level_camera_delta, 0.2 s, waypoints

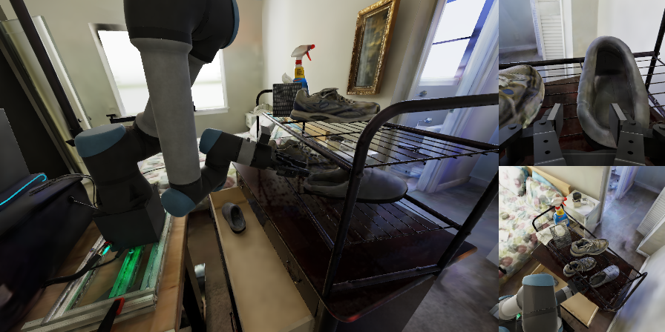R 146 234 459, 94 34 -3, -3 0 -100, 43. Camera 442, -2 43 90, 100 5 0

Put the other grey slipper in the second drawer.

R514507501500500501499
